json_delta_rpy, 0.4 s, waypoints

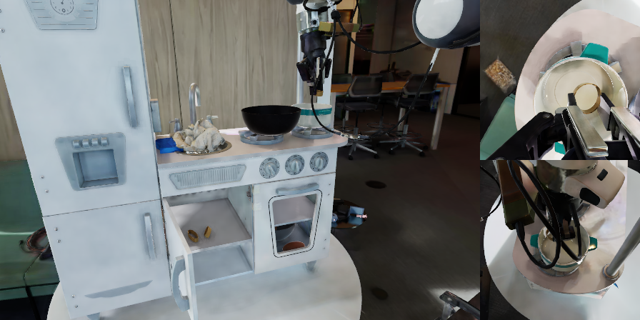R 665 -87 585, -11 -6 -99, -16 99 -5, 28. Camera 1 543 669, 83 -45 -32, -48 -87 -3

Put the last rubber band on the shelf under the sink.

{"arm": {"position": {"x": -88.1, "y": 108.3, "z": -0.9}, "rotation": {"roll": 1.7, "pitch": -11.8, "yaw": -17.6}, "grip": 0.00}}
